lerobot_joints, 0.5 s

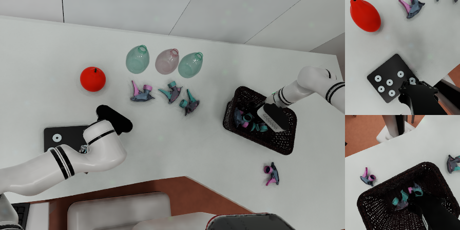R joints 65 70 -14 41 143 -54 41, 356 -402 78, -7 -2 -100, 76 65 -6, 31. L joints -36 -101 -44 -94 -46 85 151, 236 161 37, -1 0 -100, -58 -82 1, 25. Camera 158 207 861, 24 -35 -91, -10 -94 34
{"right_j1.pos": 64.8, "right_j2.pos": 70.1, "right_j3.pos": -14.3, "right_j4.pos": 41.0, "right_j5.pos": 142.6, "right_j6.pos": -54.4, "right_j7.pos": 41.3, "right_grip.pos": 51, "left_j1.pos": -36.3, "left_j2.pos": -100.6, "left_j3.pos": -44.2, "left_j4.pos": -94.3, "left_j5.pos": -45.8, "left_j6.pos": 84.6, "left_j7.pos": 151.4, "left_grip.pos": 40}

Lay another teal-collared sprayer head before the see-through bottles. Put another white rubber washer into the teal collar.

{"right_j1.pos": 73.1, "right_j2.pos": 58.1, "right_j3.pos": -15.3, "right_j4.pos": 52.1, "right_j5.pos": 142.0, "right_j6.pos": -58.9, "right_j7.pos": 44.1, "right_grip.pos": 0, "left_j1.pos": -38.7, "left_j2.pos": -97.6, "left_j3.pos": -47.7, "left_j4.pos": -100.8, "left_j5.pos": -49.3, "left_j6.pos": 90.7, "left_j7.pos": 148.6, "left_grip.pos": 35}
